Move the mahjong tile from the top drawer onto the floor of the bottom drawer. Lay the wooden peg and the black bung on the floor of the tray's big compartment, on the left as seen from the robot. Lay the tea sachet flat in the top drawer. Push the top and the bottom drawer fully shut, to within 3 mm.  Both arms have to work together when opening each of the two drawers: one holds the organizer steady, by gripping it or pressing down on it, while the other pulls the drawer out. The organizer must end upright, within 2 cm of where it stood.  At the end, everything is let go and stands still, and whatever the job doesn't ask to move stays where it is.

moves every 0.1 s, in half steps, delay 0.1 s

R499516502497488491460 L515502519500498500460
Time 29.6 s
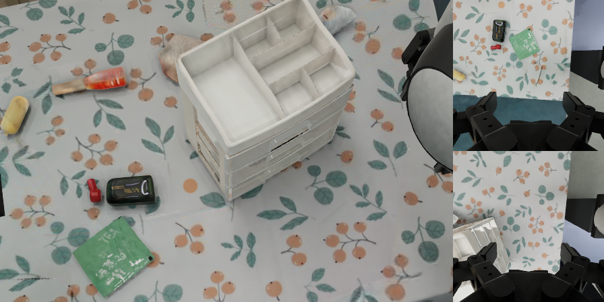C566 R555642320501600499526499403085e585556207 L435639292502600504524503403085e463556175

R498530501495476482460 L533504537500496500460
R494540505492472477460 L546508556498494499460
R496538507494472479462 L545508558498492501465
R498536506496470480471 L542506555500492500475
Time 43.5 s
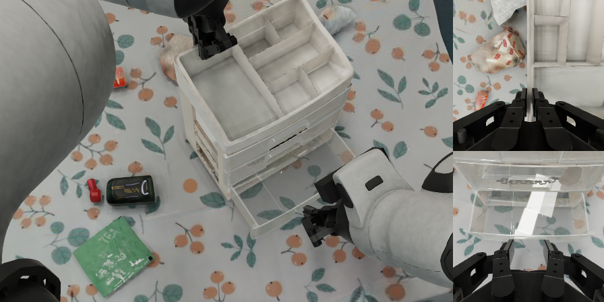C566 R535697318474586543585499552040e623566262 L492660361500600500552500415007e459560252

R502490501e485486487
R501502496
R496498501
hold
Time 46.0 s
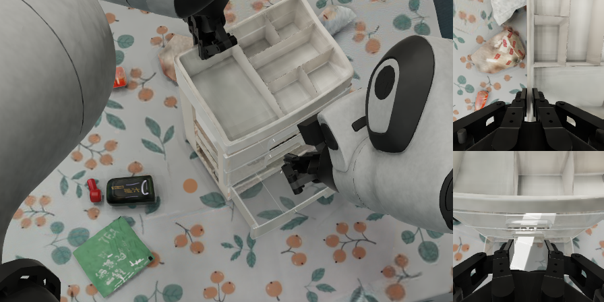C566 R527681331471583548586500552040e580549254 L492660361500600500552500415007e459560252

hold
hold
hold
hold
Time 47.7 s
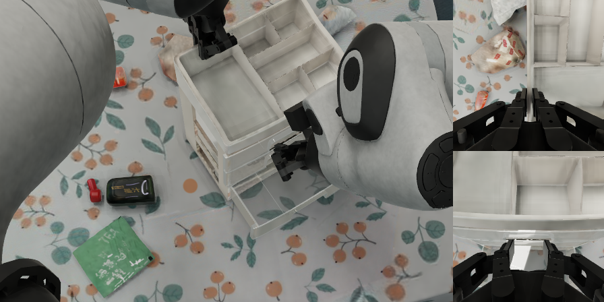C566 R524683337472584547585500552040e575550260 L492660361500600500552500415007e459560252

R496504507500500500530
R496506505500500500530
R497504503500500500526
R499502502500500500518e513502506
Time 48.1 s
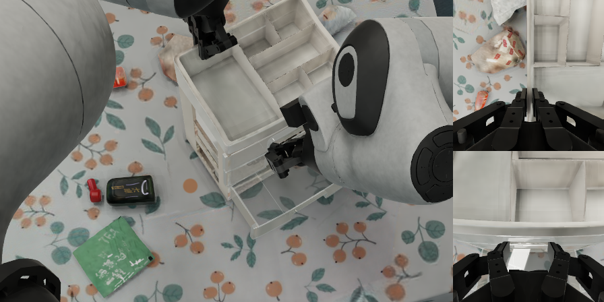C566 R523684338472584547585500552052e574551262 L492660361500600500552500415007e459560252

R500500500500500500517e515502505
R500500500500500500517
R500500500499500502517
R499500502500500500517
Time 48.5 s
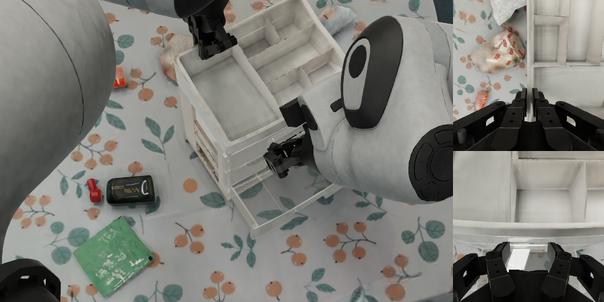C566 R523684338472584546585500552053e576551262 L492660361500600500552500415007e459560252

R499500502500500500517
R500500500500500500517
R500500500500500500517
R500500500500500500517
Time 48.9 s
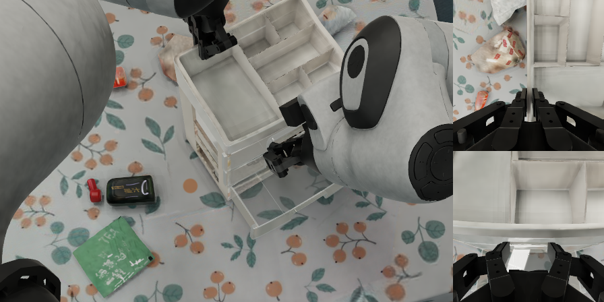C566 R523684338472584546585500552053e576551262 L492660361500600500552500415007e459560252

R509500486500500500517
R517500472500500500517
R529500454498500499517
R533500445498500499517e560494462
R538500438498500499517e568496454
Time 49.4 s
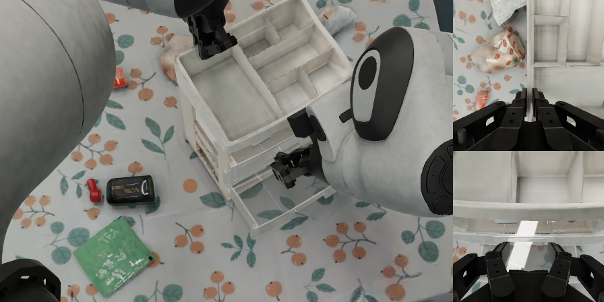C566 R526684333472584546585500552053e579550258 L492660361500600500552500415007e459560252

R540500437500500500517
R533500445500500500517
R528500456499500498517
R519500472499500498517
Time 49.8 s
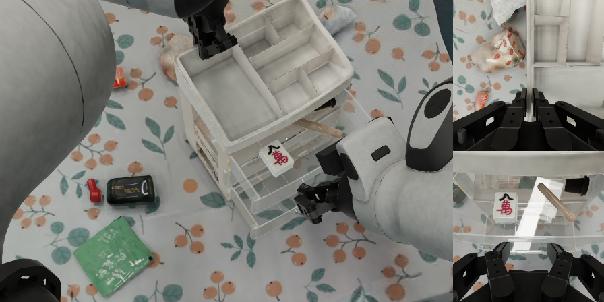C566 R533684321472585545585500552053e590550249 L492660361500600500552500415007e459560252

R516500476500500500517
R515500477500500500517
R516500474500500500517
R515500477500500500517
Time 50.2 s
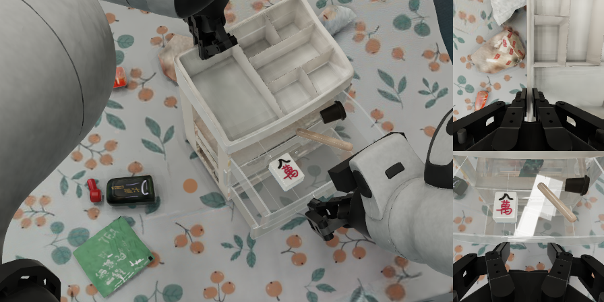C566 R536684316473585544585500552053e592550244 L492660361500600500552500415007e459560252

R508500488500500500517
R507500492501500498517
R507500490501500498517
R509500486500500500517
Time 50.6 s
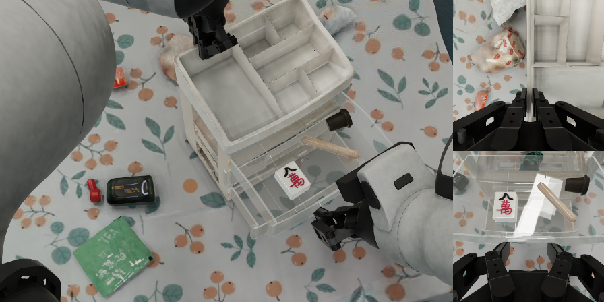C566 R538684313473586544585500552053e593550240 L492660361500600500552500415007e459560252

R511500485500500500517
R509500486500500500517
R507500492500500500517
R504500495498500499517
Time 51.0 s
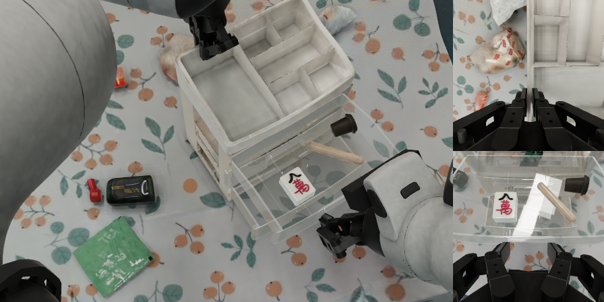C566 R539684311473585544586500552053e594550237 L493660361501600500552500414007e459560252

R502500494498500499487 L498504501
R501500496498500499487 L498504501
R501502496500500500487 L498504501
R503502497 L498504501
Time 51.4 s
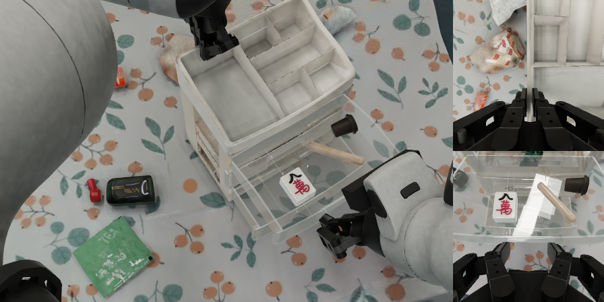C566 R540684311474586544586500552050e593550237 L493660361500600500552500414007e459560252

R501502496500500500492 L498504501
R498498499 L498504501
L498504501
R500500500 L498504501
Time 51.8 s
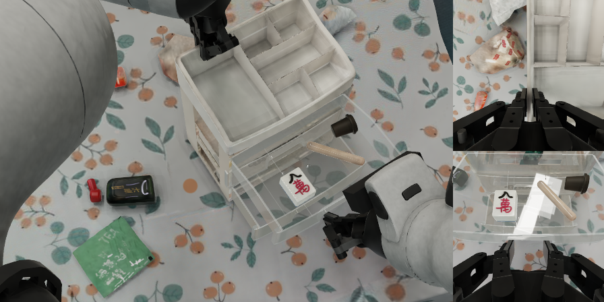C566 R540684311474586544586500552040e594550236 L493660361501600500552500414007e459560252

L498504501
L498504501
L498504501
L498504501
R506486487495494509500 L498502501499500502529
R512472474490490518500 L498500501499500502529
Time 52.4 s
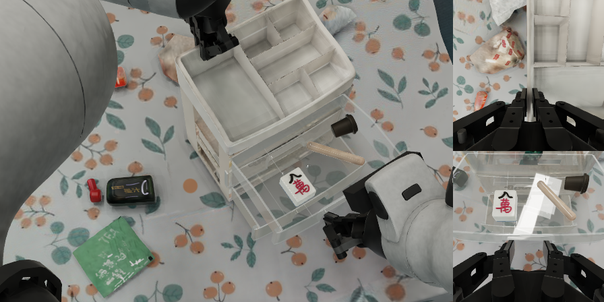C566 R540684310473586543585501552039e595550235 L493660361500600500552500414008e459560252

R512444481494486525500 L498500501500498500527
R506432494501482525500 L503492505502498499518
R501444498500484519500 L503490503500500500508
R486452510504490516500 L502462501
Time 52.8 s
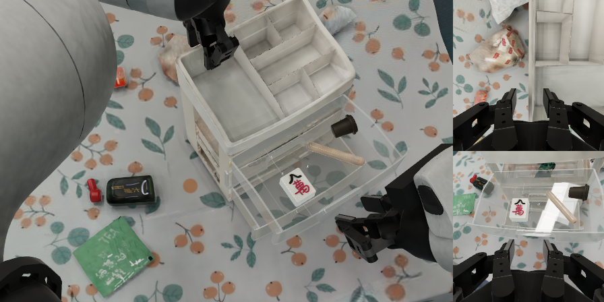C566 R541673307455581537578516560039e607555228 L492661361500600500552500415036e459560252

R467452519509492513500 L501430502
R447460530514498510500 L486426483501486498500
R445482535516504503500 L471448464499474498500
R439496536517508499500 L458486452499468498500
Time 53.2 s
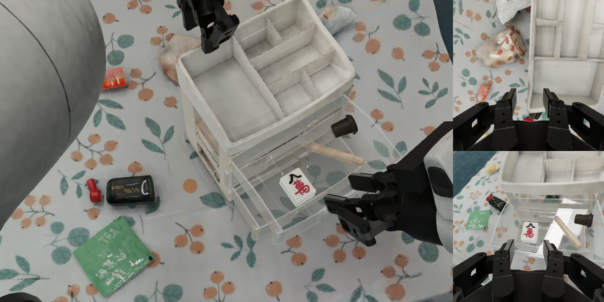C566 R535664312447574542575517564039e613558228 L490650359500600499558499418036e459557247

R437492535517508499500 L458498452498466499500
R445490537515512500500 L461502450498464499500
R447494538511518499500 L460500452499464498500
R458502533501526498500 L458498454499466498500
